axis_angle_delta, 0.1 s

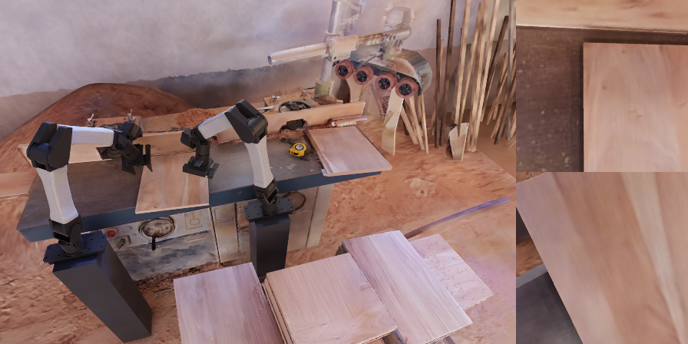R 251 -132 37, -6 19 -98, 44 89 14, 73. L 326 133 41, 40 -15 -90, -11 -99 12, 73. Camera -708 -130 927, 70 -18 -69, -25 -97 0

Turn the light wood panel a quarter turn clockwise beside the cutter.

right position: -1.0 -0.7 -2.6; rotation: -0.76 0.54 0.37 4.0
left position: -1.3 0.4 -2.7; rotation: 0.48 0.88 0.02 3.7
